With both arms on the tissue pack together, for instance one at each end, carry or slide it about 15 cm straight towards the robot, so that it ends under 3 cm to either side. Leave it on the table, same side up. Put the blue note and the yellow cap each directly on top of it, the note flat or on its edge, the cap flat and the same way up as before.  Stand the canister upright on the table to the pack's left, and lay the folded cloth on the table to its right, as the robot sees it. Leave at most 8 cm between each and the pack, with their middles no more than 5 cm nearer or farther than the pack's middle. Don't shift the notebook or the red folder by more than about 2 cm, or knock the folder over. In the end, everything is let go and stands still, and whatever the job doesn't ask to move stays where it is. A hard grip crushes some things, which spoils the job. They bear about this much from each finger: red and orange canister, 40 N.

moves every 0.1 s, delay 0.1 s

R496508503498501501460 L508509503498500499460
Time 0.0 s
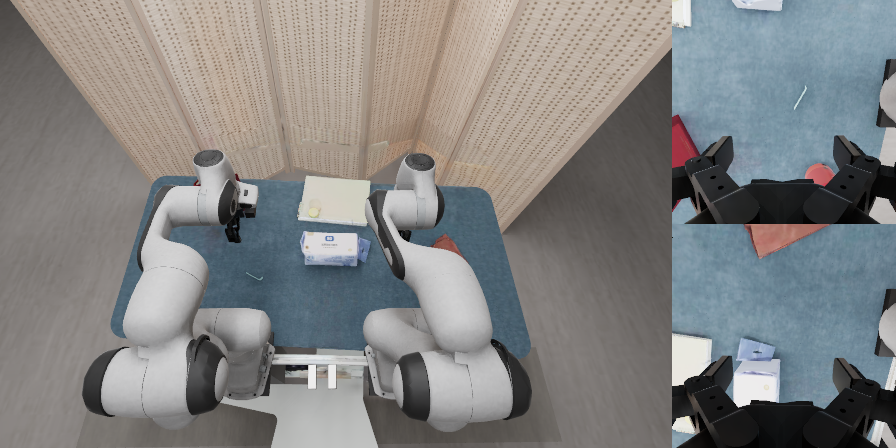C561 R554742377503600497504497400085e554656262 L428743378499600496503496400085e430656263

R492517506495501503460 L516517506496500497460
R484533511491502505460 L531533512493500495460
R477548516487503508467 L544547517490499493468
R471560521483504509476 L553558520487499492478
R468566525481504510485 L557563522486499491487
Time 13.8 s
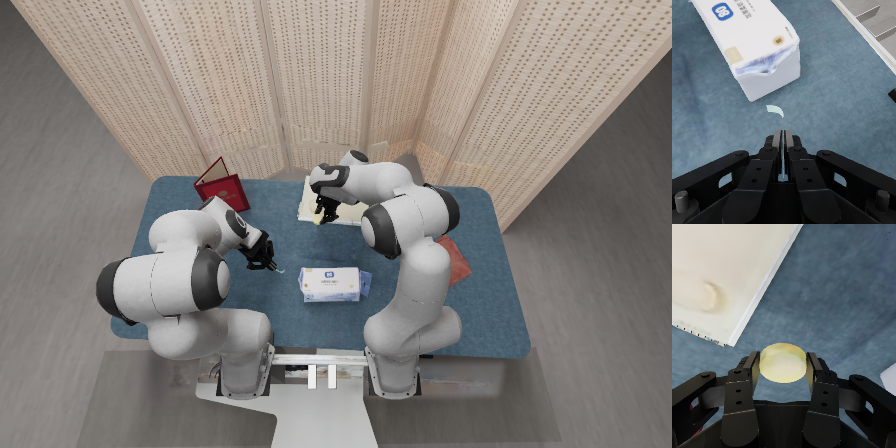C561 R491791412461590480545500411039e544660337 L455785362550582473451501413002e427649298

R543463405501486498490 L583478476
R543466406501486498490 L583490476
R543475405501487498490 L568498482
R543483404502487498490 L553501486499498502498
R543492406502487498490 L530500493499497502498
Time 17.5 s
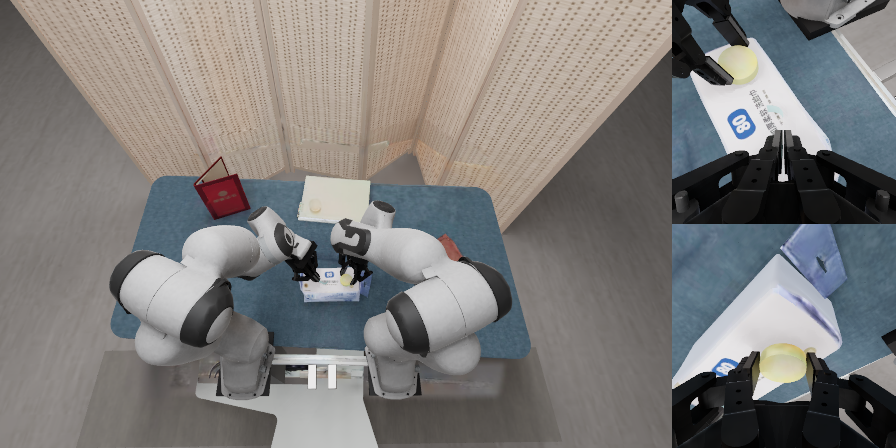C561 R515788354473591467571496430039e551648291 L488786352550581470453497412002e431648295

R496502506503500503490 L500505506504500499498
R496502505503500503490 L500505505504500499498
R497502504502500502533 L499504504503500499525
R499502502501500501533 L499503502502500500525
R500502501500500500533 L499489500501500500522
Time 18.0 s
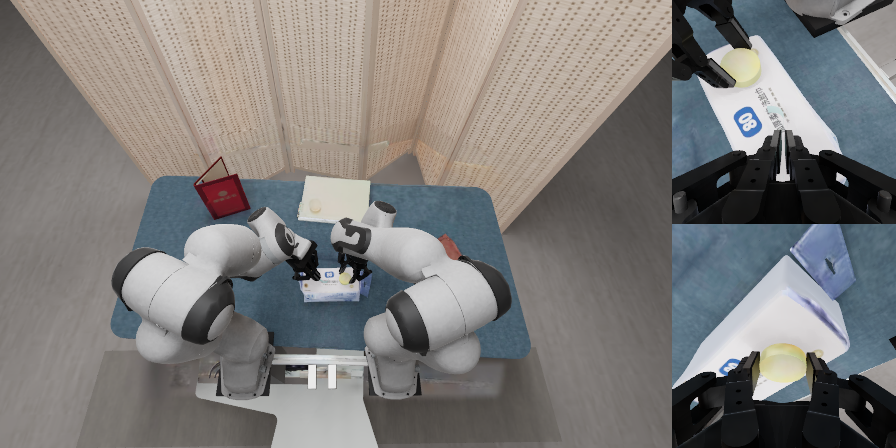C561 R514789355471591470571500430046e551648292 L489787354551582473453500412014e431648295

R500501500500500500525 L499474499500500500513
R501487500500500500518 L488463500500499499540
R501474501500500500509 L476455500498498499540
R513470506500508496469 L449458502497495497540
R527469511500518491467 L428465502496493496540
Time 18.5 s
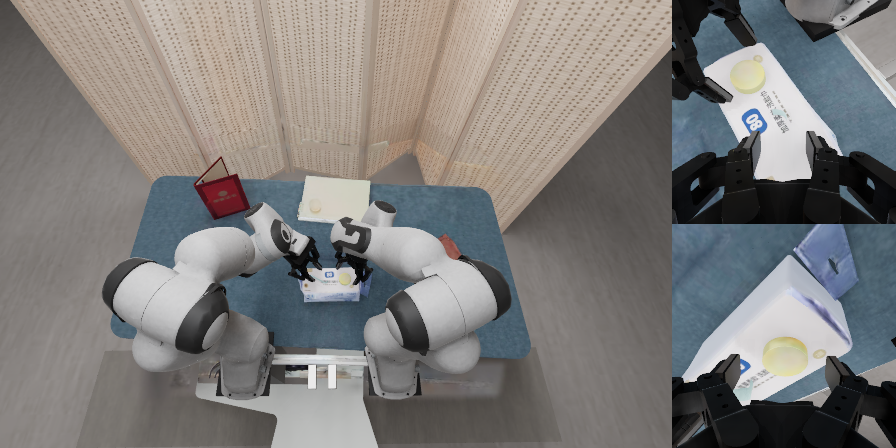C561 R514787356470590470571500430072e551648291 L486781356552581473452501412044e429649291

R547480517499529485468 L413474500495491496537
R561492520498537482476 L408479497494492495528
R569502521497541480485 L410482495494493494519
R572509521497543478494 L412482496494494494510
R572512521497544477500 L413482497494494494500
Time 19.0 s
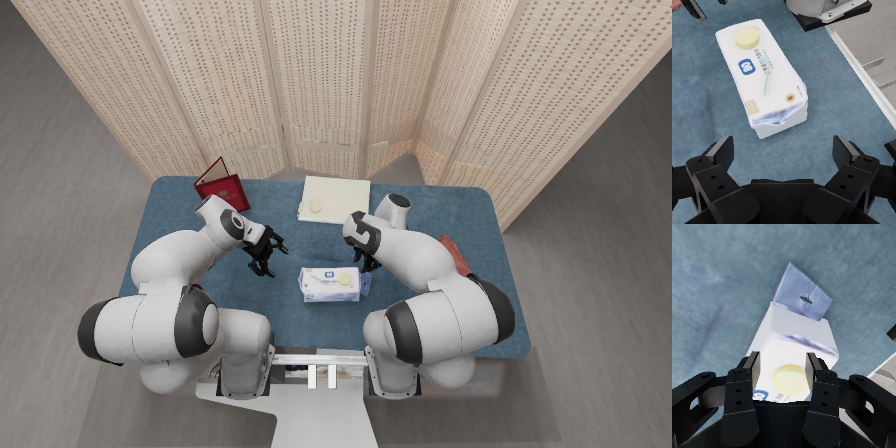C561 R531784366476595481534490407040e550649286 L453773360561576476463500407085e424650283

R570514521497544477500 L413483499494495495500
R569515521497544477500 L412487497493495495500
R568516520497544478500 L411491494492496494500
R568515521497544478500 L411495490492495493500
R568515522497544479500 L410499487493494491500
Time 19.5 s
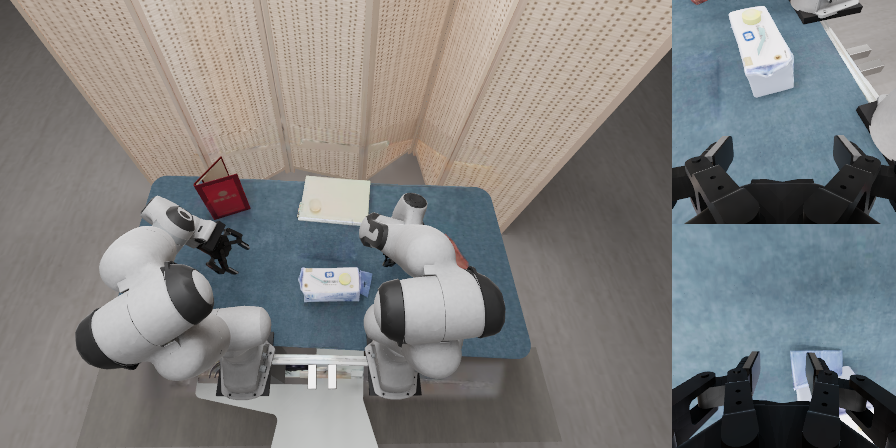C561 R553788373491599488483487402040e547649292 L425769361567571481472500404085e422649288

R569514523498544479500 L411502483494492490500
R569514523498545480500 L411504480495492490500
R569515522498545480500 L411507476495492489500
R569515521499545480500 L412508474495492488500
R561514519499539482500 L413509474496491487500
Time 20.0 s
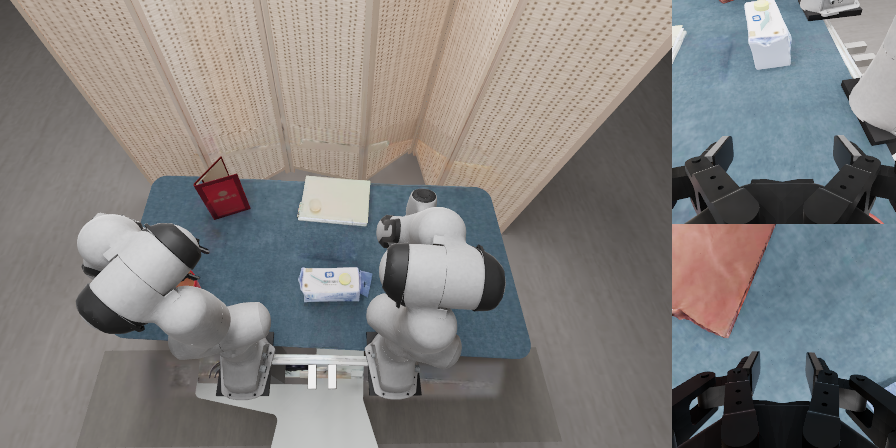C561 R580793380512598486428498430040e552649308 L389771355577563491486502401085e411652309

R552512518500534485500 L414511476497490487500
R534508513499523490500 L417514478497490486500
R522504508499514493500 L420516479497490486500
R515500503498507495500 L431524482498490485500
R512497499498504495500 L440530484498490485500
